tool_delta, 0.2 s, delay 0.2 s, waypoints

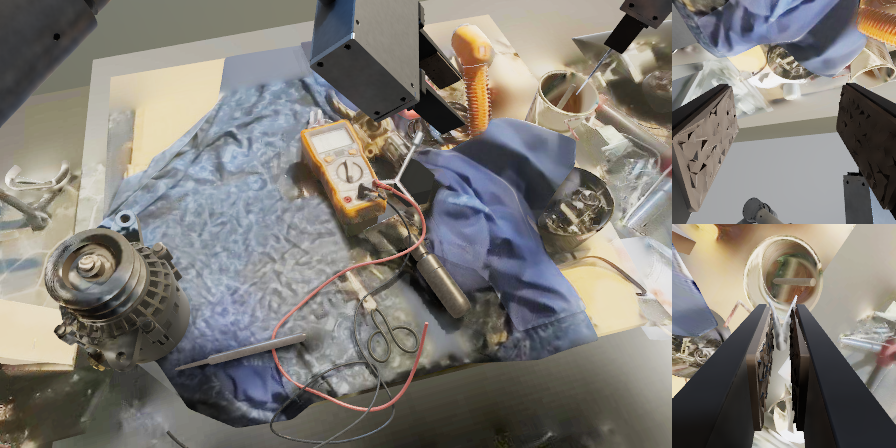R 356 443 514, -8 99 7, 61 -1 79, 8. L 109 383 357, 67 74 -4, 7 -1 100, 50. Camera 647, 0 87 49, 100 0 0

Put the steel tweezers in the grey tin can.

R496500525500500499492 L500500501500501500501
